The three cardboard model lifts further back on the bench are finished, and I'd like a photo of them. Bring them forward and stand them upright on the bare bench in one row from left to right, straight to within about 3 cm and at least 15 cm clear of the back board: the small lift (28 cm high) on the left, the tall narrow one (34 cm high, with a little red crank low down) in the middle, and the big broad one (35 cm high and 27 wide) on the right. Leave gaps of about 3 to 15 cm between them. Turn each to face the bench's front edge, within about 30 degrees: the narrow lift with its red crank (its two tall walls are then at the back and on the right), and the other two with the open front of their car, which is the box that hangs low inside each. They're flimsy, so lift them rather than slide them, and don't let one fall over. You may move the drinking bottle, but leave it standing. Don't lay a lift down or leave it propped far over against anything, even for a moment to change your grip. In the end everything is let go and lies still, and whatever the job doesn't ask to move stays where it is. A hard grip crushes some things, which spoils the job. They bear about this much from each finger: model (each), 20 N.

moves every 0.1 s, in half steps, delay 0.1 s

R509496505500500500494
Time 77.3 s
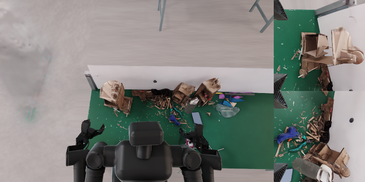C561 R593792341482559579597497524108e581746208 L428789347525556579595501469109e433755216

R518494509498500498494
R542484520497502496488e562498521
R560474531497502494488e582498532
R585470539494500491488
R597460551494502491488
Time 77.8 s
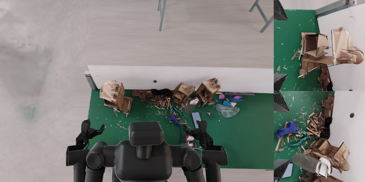C561 R601789345483562576597497524096e594747214 L428789347525556579595501469108e433755216

R602452559494504489488
R601450563496502488488
R599450565496502488488
R595456564493502491488
R590454567493502491488
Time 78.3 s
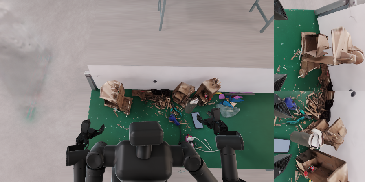C561 R626779359490569572597491522077e618747235 L428789347525556579595501469108e433755216

R590456569492504489492
R582456572490502489500
R578460573488502490500
R573460578488502488500
R567460580486504488500
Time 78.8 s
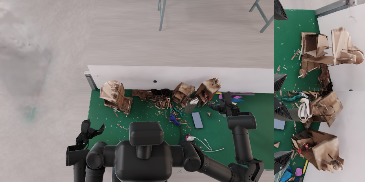C561 R648769376498576565596484521068e634732258 L428789347525556579595501469108e433755216

R558462584486504488500
R552462585488504486500
R537470583486504486500
R529476582486504486500
R519490580486504486500
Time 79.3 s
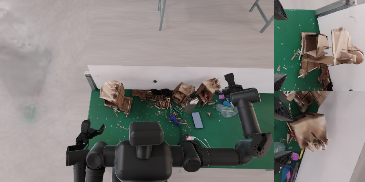C561 R660759398508582556595476521068e637708284 L428789347525556579595501469108e433755216

R512502577486504488500
R506512562488502490500
R502520550491502491500
R501518530493502495500
R499512520
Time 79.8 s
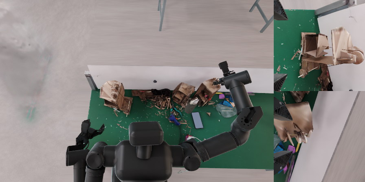C561 R661760415517586548593470521068e629694306 L428789347525556579595501469108e433755216

R500504510
hold
hold
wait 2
R499508506
R500514510
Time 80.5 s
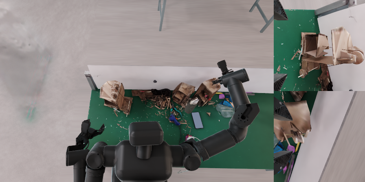C561 R661761417518586547593470521068e627693310 L428789347525556579595501469108e433755216

R502528516
R506538523
R507544521
R509542519
R510534515498500498494
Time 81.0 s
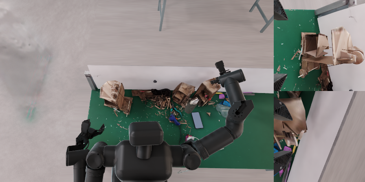C561 R662769422517586548593470521068e624696315 L428789347525556579595501469108e433755216

R506526509498500498494
R505516505500500498488
R503508504500500500488
R503502504500500500488
R500500502500500500488
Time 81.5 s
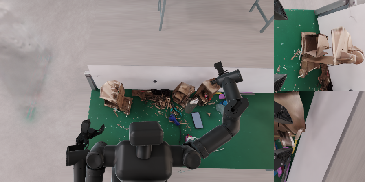C561 R663773424518587547593470521054e622698319 L428789347525556579595501469108e433755216

R500500500500500500488
R500500500500500500488
R500500500500500500488
R502500500500500500488
R502500500500500500488
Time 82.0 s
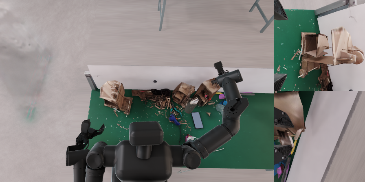C561 R663773424518587547593470521037e622698319 L428789347525556579595501469108e433755216

R500500500500500500488
R500500500500500500494
R500500500500500500494
R500494500500500500494
R500488500500500500504
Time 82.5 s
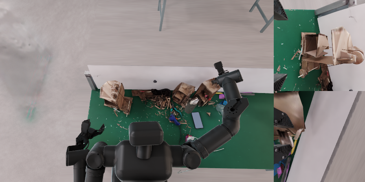C561 R663773424517587547593470521036e622698319 L428789347525556579595501469108e433755216

R500476500
R500466502
R498468502
R500474502
R502486500
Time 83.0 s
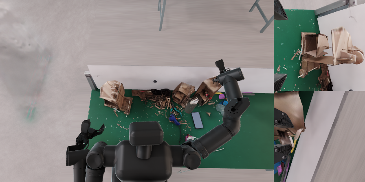C561 R662768424517587547593470522036e622696319 L428789347525556579595501469108e433755216

R502494500
hold
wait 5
R505492495
R511486490
R523468476500504500500
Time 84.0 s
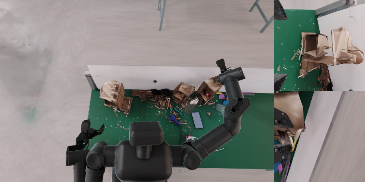C561 R664765424518587547593470521036e622695318 L428789347525556579595501469108e433755216

R533454464500506500500
R546434448502508500500
R552424433502510500500
R546428420502512502500
R533438412502512502500
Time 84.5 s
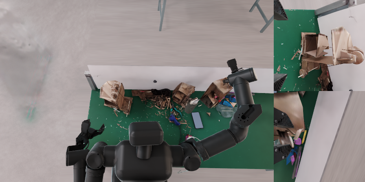C561 R675752410522587544594469515036e627692308 L428789347525556579595501469108e433755216

R505458406502516502500
R481470404504520501500
R467478422504516501500
R464480441504514501500
R463486443504514499500
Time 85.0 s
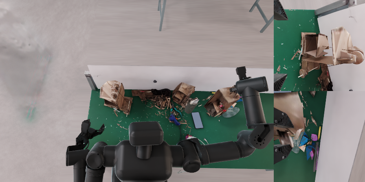C561 R675745385528587540595470498036e635695290 L428789347525556579595501469108e433755216

R460490441504514499500
R459490430502516500500
R454488424502516500500
R438490425502514500500e503494427
R421494425502510500500e489456407
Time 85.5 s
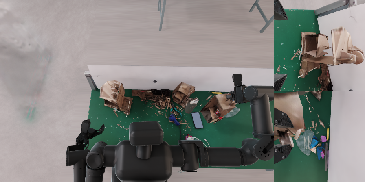C561 R665745372533587537595470488036e637695280 L428789347525556579595501469108e433755216

R404500428502502500500e478434400
R399508435500496498500
R391510461499488496500
R385508478499482496500
R379506489500480498500
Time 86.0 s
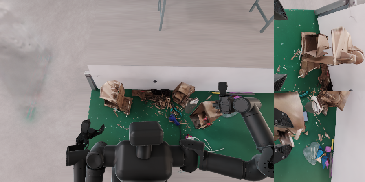C561 R636745357531587539595470490036e632683262 L428789347525556579595501469108e433755216

R376502499500480500500e485466510
R378504507500480498500e486464528
R378504509497480496500
R379506515498480498500
R380506523500480500500
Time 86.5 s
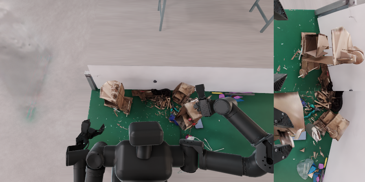C561 R605746359525586544595470506036e629675268 L428789347525556579595501469108e433755216

R383506529498480500500
R385506530498480498500e449430577
R384510535498480498500e434424579
R384512537497480496500
R384522537497484496500
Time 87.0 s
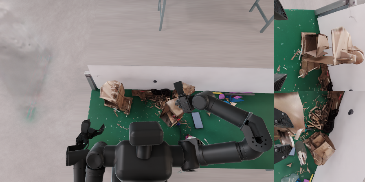C561 R575746367517586547593470521036e619663286 L428789347525556579595501469108e433755216

R384528535500486498500
R387542528498492498500
R389552526
R404560519e424508593
R419564513e440526584
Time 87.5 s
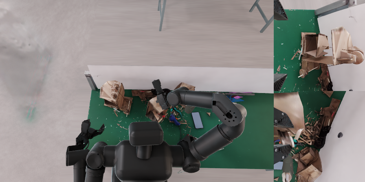C561 R549753376514586548591470527036e598653306 L428789347525556579595501469108e433755216

R440566505
R456562503
R474552502
R484546501e496538541
R492532499e509536533
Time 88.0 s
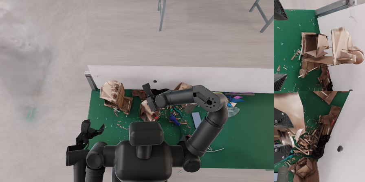C561 R535768378514587548591469528036e586659322 L428789347525556579595501469108e433755216

R491524495
R494508499
hold
hold
hold
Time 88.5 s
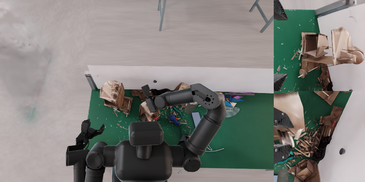C561 R534773378514587548591469528036e586663327 L428789347525556579595501469108e433755216

R498500500502500500532
R498500500500500500532
R499502496498500500525
R500500500500500502510
hold
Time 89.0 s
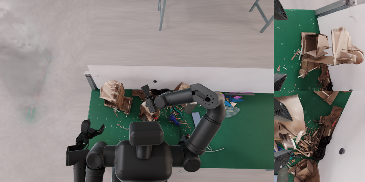C561 R534773378514587548591469528065e586663327 L428789347525556579595501469108e433755216

hold
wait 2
R499490494 L507496507500504502494
R498480488 L512490512501508504494
R497454478 L529476530503518508488e431494523
R497434470e532490473 L543468542506524509488e405496541
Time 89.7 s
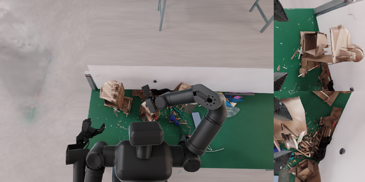C561 R534770376514587547591470528067e589663324 L430788349528556578593503465103e428756219

R536432482e570502459 L557458554506534515488
R576446492 L569452562509542519488
R608462505 L575446567511546519488
R620476514 L577452563509544519488
R622482513 L574452559509544521488
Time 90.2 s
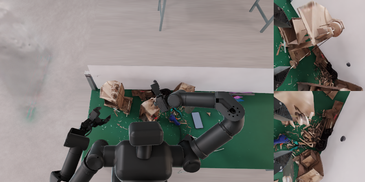C561 R550758373514587548591469529067e607664312 L447778363544557569575518437084e401755241

R622478515 L576452557509546521488
R614476514 L573458551509546519488
R605474512e562560446 L572460547509544519492e436400634
R582478509 L567466540507540519500e448380622
R566482510 L556470536507538519500
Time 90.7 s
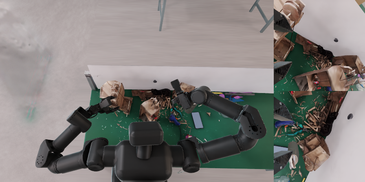C561 R577753375514587548590469530067e626676297 L465768375559561553543532416068e382743274

R543486505 L551474530507536517500
R527490506 L547474529509534517500
R513494504 L563468527511538517500
R506498501 L569468524508538515500
L572470521509542517500
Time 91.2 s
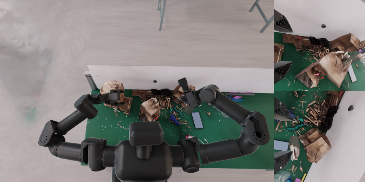C561 R587751376514587548591470528067e630682292 L481762382564569534503542409067e384735301

L576470518509544517500
L581472514509548519500
L581474512509550521500
L584480505509552521500
L583484501512552522500
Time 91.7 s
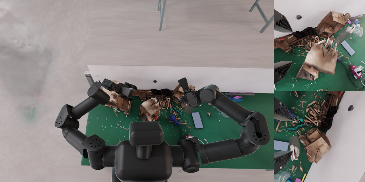C561 R587751376514587548591470528067e630682292 L501756384560579512457544422067e400736325

L584492493510550523500
L585498487510550523500
L580508483509548521500
L574514480507544519500
L560518482506532515500
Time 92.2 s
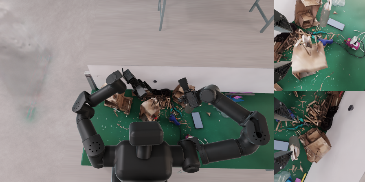C561 R587751376514587548591470528067e630682292 L522756380544589494419537455067e422730343

L548518484506524511500e548468523
L529514489503516508500e527464514
L517508495503510506500
L508504499
L504502499
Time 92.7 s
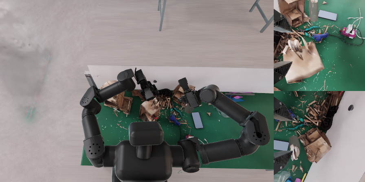C561 R587750376514587548591470528067e630682292 L531760377536593490410532470067e433725348

hold
hold
hold
L504508499500498500500
L506516499500496500500
L512532496498494500500
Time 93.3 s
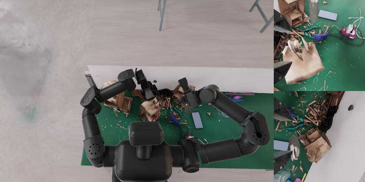C561 R587750376514587548591470528067e630682292 L531760378536593491410532470067e433725348

L515544496e500502500
L517548493e502502500
L514546496
L512536496500498500494
L509528494500498500494
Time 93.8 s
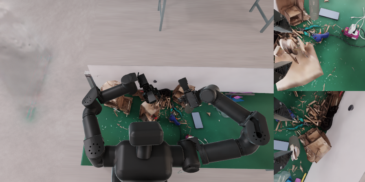C561 R587750376514587548591470528067e630682292 L535770377536593491411532467066e434727348

L506516497500500500488
L506510497500500500488
L504506499500500500488
L502504498500500500488
L500502498500500500488
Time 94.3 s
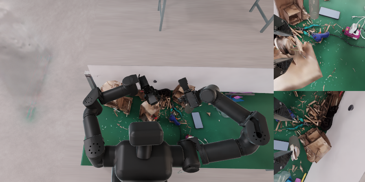C561 R587750376514587548591470528067e630682292 L536773377536593492411532467049e435728348

L500502498500500500488
L500502500500500500488
L500502500500500500488
L500502500500500500488
L500502500500500500488
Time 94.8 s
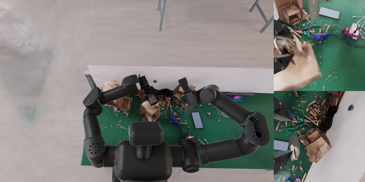C561 R587750376514587548591470528067e630682292 L536773376536593492411532467036e435728348

L500502500500500500488
L500502500500500500494
L500502500500500500494
L500496500500500500494
L500490500500500500504
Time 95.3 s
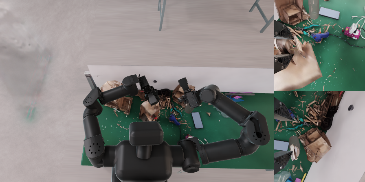C561 R587750376514587548591470528067e630682292 L536773376536593492411532467035e435728348

L500478500
L500464500
L502464500
L502470500
L502484500e501482504
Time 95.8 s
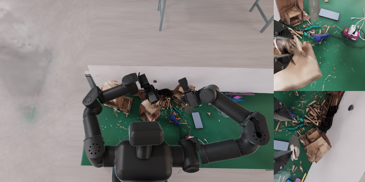C561 R587750376514587548591470528067e630682292 L536768376536593492411532467035e435726348

L504490499e500484502
L500496500
hold
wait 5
L491498495
L484496488500502500500
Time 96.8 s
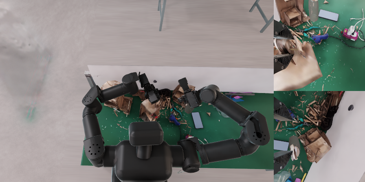C561 R587750376514587548591470528067e630682292 L536767376536593492411532467035e434724348

L465490471500508500500
L451486457498512500500
L428482443500520500500
L414482429500526500500
L408486428500530500500
